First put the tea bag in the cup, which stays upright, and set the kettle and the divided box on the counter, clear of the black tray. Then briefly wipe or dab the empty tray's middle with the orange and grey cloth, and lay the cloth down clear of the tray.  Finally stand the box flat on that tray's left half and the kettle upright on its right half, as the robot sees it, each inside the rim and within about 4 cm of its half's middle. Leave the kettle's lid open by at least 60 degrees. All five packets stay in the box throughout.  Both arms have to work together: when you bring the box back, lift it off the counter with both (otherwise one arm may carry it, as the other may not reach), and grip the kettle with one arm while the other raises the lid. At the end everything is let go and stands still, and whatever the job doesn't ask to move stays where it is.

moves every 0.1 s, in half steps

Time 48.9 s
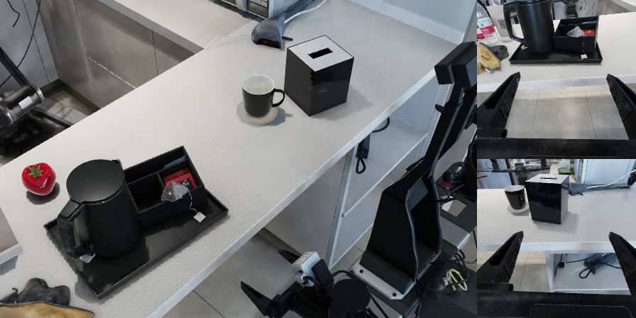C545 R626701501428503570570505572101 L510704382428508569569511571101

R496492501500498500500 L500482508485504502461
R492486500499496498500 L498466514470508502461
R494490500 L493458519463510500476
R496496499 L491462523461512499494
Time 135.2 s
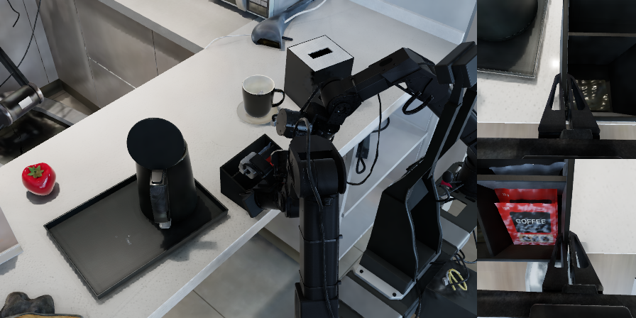C545 R532732475470591529570500572005 L502732450442560555569500572005

R496438499500502506496 L506434502
R493422502502502507496 L501416502508500502497
R487420501502502509496 L498416501510500503497
R486428498502502509496 L496422499510500503497
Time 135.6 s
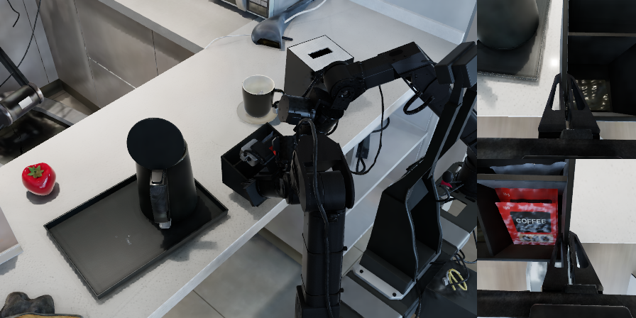C545 R533723475471591529570500572005 L503723450443560556569499572005

R485446494500502506496 L493440494505498504497
R482458491500502508496 L492452491
R482472489500502508522 L490462491505500504497
R481480486500502506522 L489468488507500504497
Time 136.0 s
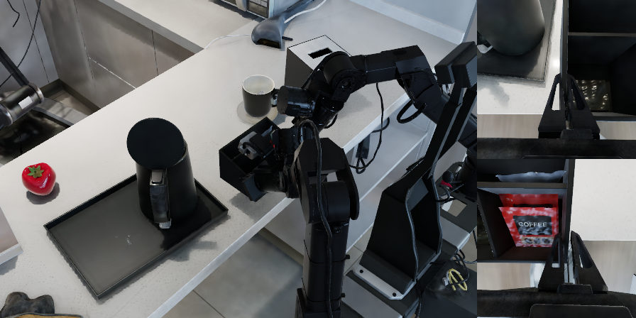C545 R530714473468590529571502571017 L502717447442561555570502571005

R491474479507498506515 L489470487510498501497
R498472470512498510500 L486462490516498502497
R505462462515498513500 L482462491516498502497
R506450458516498515500 L482466489514498502497
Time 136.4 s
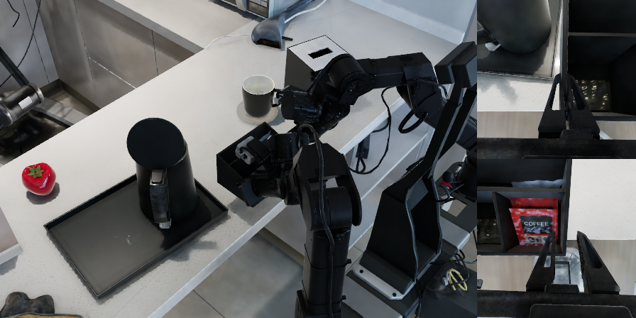C545 R530709468463585537571500571025 L500717444442561555570502571005

R517444470511494512500 L475468470514498502497
R528446483504490507500 L469468456514500502497
R550458506506486508500 L463466441513498504497
R561466519511482513500 L461464439513496504497
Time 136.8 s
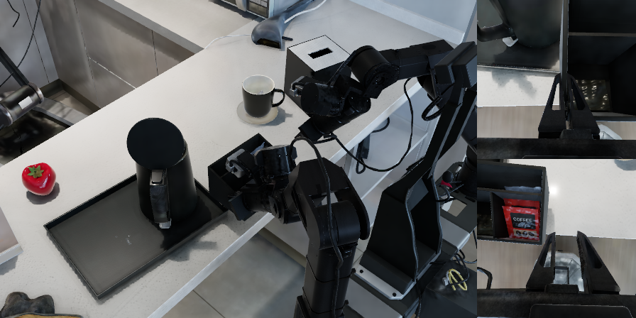C545 R535699466453580538566502575025 L495717434444561555572502570005

R573478527513478512500 L465462440515498504497
R579482529513476512500 L463462440515498504497
R559488519508486509500 L463462440515498506497
R533494509 L459462438513496506497
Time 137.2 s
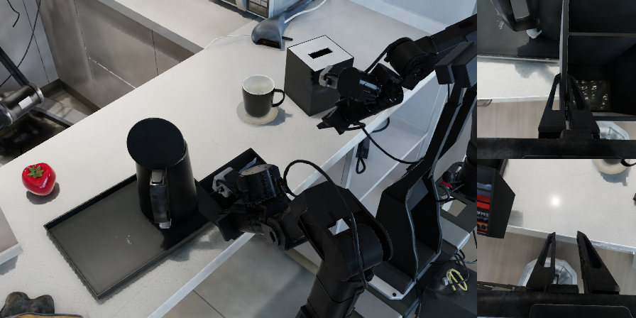C545 R545695470444574537557502582025 L489716421445561557573501568005

R506502502 L459462440513496506497
R502508501 L457464440512496508497
R500504500 L455466437510496509497
L454466437510496509497
